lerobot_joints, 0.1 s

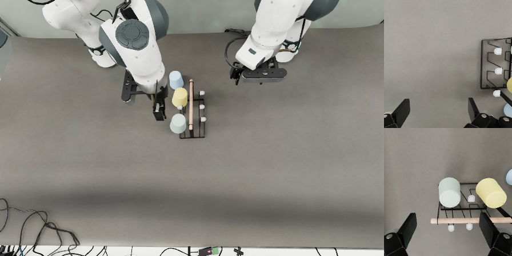R joints 45 17 -5 -96 2 111 131, 479 -96 292, -1 2 -100, -100 2 1, 88. L joints 38 -27 -67 -121 -25 108 -17, 402 219 330, 0 1 -100, 0 -100 -1, 85. Camera 798 34 936, -34 -4 -94, 0 100 -4
{"right_j1.pos": 45.2, "right_j2.pos": 16.6, "right_j3.pos": -5.4, "right_j4.pos": -95.5, "right_j5.pos": 2.1, "right_j6.pos": 111.2, "right_j7.pos": 131.2, "right_grip.pos": 100, "left_j1.pos": 38.3, "left_j2.pos": -26.6, "left_j3.pos": -66.5, "left_j4.pos": -120.9, "left_j5.pos": -25.3, "left_j6.pos": 107.8, "left_j7.pos": -17.2, "left_grip.pos": 96}

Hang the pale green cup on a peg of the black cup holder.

{"right_j1.pos": 43.9, "right_j2.pos": 9.4, "right_j3.pos": -6.7, "right_j4.pos": -99.9, "right_j5.pos": 0.3, "right_j6.pos": 108.1, "right_j7.pos": 127.9, "right_grip.pos": 100, "left_j1.pos": 38.3, "left_j2.pos": -26.6, "left_j3.pos": -66.5, "left_j4.pos": -120.9, "left_j5.pos": -25.3, "left_j6.pos": 107.8, "left_j7.pos": -17.2, "left_grip.pos": 96}
